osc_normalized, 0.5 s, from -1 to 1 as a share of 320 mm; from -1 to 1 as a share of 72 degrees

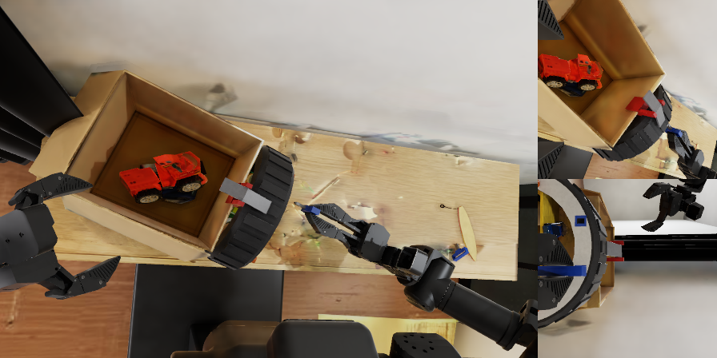R 289 -85 272, 37 93 3, 93 -37 0, 12. L 249 302 394, 28 -57 -77, -90 -44 0, 108. Camera 277 230 1019, 9 -27 -96, 8 -96 28

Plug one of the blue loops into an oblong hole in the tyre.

[0.009, 0.027, 0.002, 0.006, -0.004, 0.001, 1.00, 0.000, 0.000, 0.000, 0.000, 0.000, 0.000, -1.00]
